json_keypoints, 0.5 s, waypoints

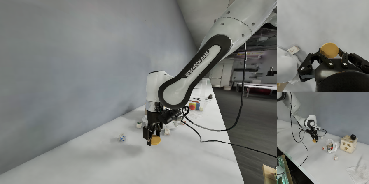R 504 161 52, -1 -1 -100, -9 100 -1, 72. Camera 222 522 391, 73 -65 -19, -66 -75 2
{"arm": {"points": [504.6, 161.8, 171.8, 508.0, 115.3, 52.1, 499.9, 206.9, 51.6]}}

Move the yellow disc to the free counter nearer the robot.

{"arm": {"points": [462.2, 164.2, 161.7, 470.7, 140.3, 41.6, 454.3, 189.0, 41.7]}}
